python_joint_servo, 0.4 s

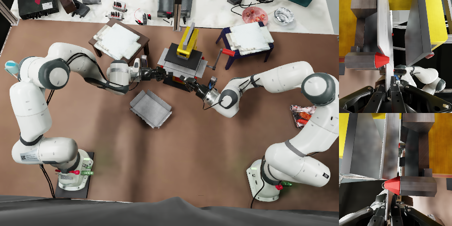R joints -23 49 57 -133 148 123 -119, 476 -43 183, 55 83 3, 4 1 -100, 5. L joints 5 42 -36 -116 -106 123 71, 499 23 181, 7 -100 -1, 1 -1 100, 5. Camera -145 14 1286, 35 0 -94, 5 -100 2
right.servo_j([-0.404, 0.855, 0.998, -2.321, 2.585, 2.140, -2.073])
right.gripper.move(0.005)
left.servo_j([0.089, 0.734, -0.636, -2.021, -1.842, 2.144, 1.238])
left.gripper.move(0.005)

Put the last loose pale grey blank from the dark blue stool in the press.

right.servo_j([-0.397, 0.889, 0.978, -2.296, 2.560, 2.146, -2.083])
right.gripper.move(0.035)
left.servo_j([0.082, 0.769, -0.629, -2.002, -1.866, 2.144, 1.281])
left.gripper.move(0.036)
